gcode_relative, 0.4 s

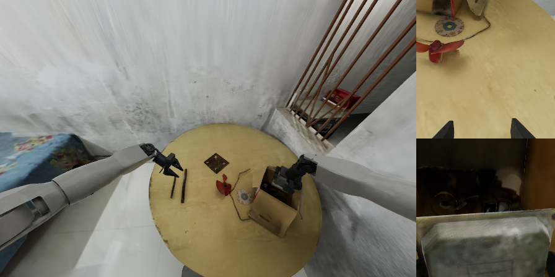R 489 -363 178, 7 11 -99, 55 82 13, 90. L 514 222 235, -32 -79 -53, -93 37 1, 43. Base. Camera 156 62 817, 74 0 -67, 0 -100 0

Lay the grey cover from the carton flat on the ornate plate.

T1 G91 G1 X21.9 Y17.1 Z74.1 A-1.1 B-2.9 C-0.9 S48.6
T2 G91 G1 X0.0 Y0.0 Z0.0 A0.0 B0.0 C0.0 S43.5
